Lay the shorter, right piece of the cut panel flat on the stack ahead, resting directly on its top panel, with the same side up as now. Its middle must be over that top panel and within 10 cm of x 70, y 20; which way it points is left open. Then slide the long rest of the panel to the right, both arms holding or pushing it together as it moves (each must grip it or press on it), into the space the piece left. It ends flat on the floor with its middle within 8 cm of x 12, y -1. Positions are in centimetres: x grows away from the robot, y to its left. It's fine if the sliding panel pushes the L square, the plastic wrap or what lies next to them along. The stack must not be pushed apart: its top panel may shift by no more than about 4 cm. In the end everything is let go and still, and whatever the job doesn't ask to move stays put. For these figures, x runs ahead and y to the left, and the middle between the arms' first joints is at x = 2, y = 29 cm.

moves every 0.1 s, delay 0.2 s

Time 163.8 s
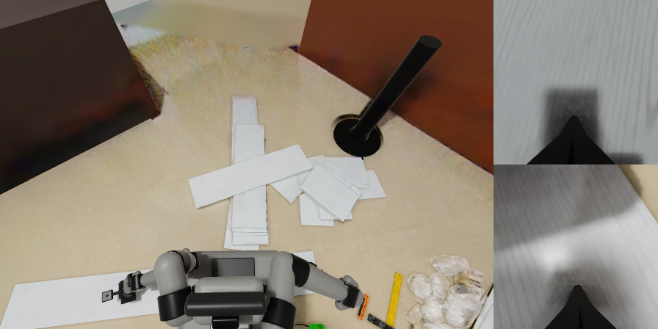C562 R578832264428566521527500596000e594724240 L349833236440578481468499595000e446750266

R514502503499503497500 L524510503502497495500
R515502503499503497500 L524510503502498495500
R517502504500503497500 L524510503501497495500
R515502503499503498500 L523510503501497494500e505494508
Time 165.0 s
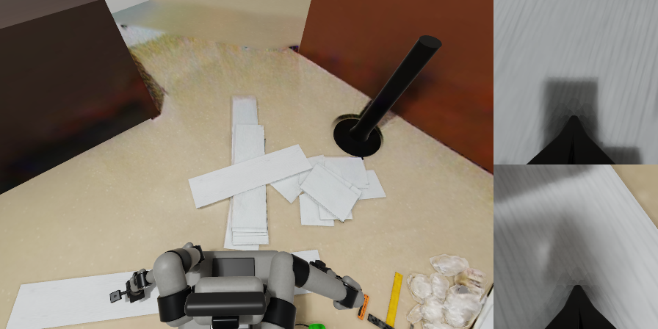C562 R590832267433570525535500594000e593726240 L360833236448582477459499591000e451746272

R513502502499505497500 L524509504502497495500
R515502502498505497500 L524509504502497495500
R516502502498506497500 L524509504502497495500
R516502502498506496500 L524509504502498495500
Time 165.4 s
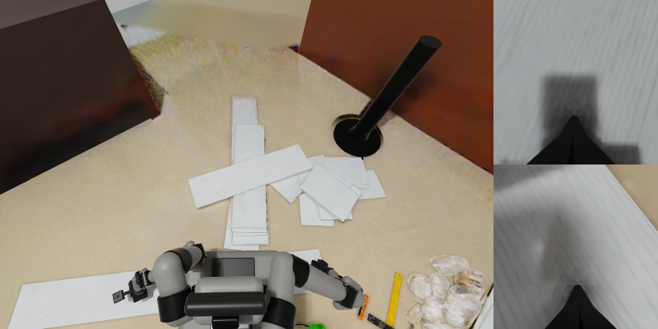C562 R593832268435571528539499592000e593726239 L364833236450583476456499590000e453745273

R516503501498505496500 L525509504502498495500
R517502502498506496500 L525509504502497494500
R517502501498506497500 L525509504502497494500
R517502501498506497500 L525508504502497495500e511499500
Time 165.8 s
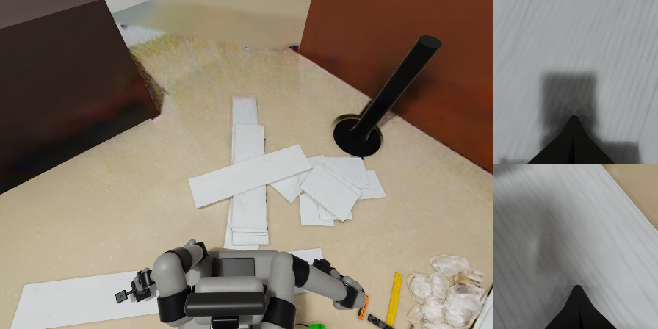C562 R596832270438572531544499590000e593726239 L368833237452584475453499588000e455744275

R517503500497505496500 L524508504502497495500e512500500
R515502500497505497500 L523508502502498495500
R516502501497505497500 L522508501502498495500
R517502501498506497500 L522508502502498495500
